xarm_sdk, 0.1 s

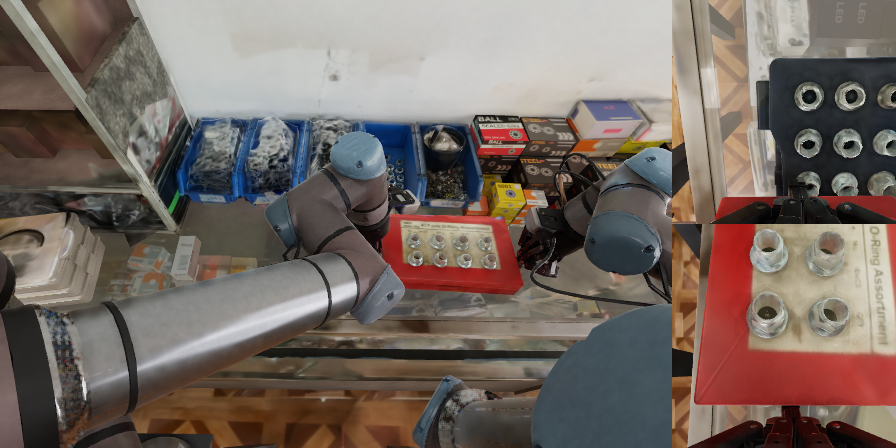R 399 -392 106, 1 20 -98, 100 -4 0, 0. L 414 -89 107, -1 -20 -98, 100 -4 0, 0. Camera 77 1 759, 54 0 -84, 1 -100 1
right.set_servo_cartesian([399.4, -391.6, 105.5, 179.8, -11.5, 87.8])
right.set_gripper_position(0)
left.set_servo_cartesian([414.1, -88.8, 106.9, -179.8, 11.6, 87.9])
left.set_gripper_position(0)

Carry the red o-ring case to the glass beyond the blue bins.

right.set_servo_cartesian([398.6, -412.7, 105.5, 180.0, -12.0, 87.8])
right.set_gripper_position(3)
left.set_servo_cartesian([414.4, -116.7, 108.7, -179.8, 11.9, 87.8])
